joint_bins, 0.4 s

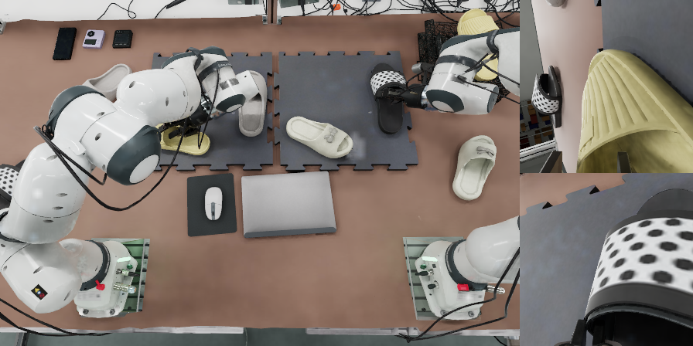R joints -4 21 14 -132 116 156 -102, 570 -386 82, 51 52 -69, 14 -84 -53, 10. L joints -44 49 7 -90 26 80 -57, 430 364 86, -29 87 -40, -6 -44 -90, 45. Camera -44 24 1036, 32 2 -95, 0 -100 -2

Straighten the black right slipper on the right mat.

130 126 128 127 129 134 127 121 129 126 128 123 129 131 126 105
